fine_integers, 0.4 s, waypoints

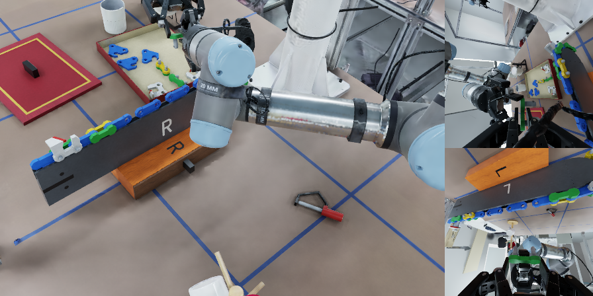R 422 -46 345, 32 85 -41, -93 35 1, 64. L 425 -37 340, -32 -85 -42, 14 39 -91, 20. Camera 936 621 904, -47 -46 -75, -75 66 7
42199,-4632,34484,-11773,17138,7703,6364,42482,-3728,33997,-4448,-24502,15661,1974

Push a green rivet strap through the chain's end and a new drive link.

42202,-4637,34482,-11786,17148,7698,2360,43086,-2196,34821,-4462,-24499,15675,1912
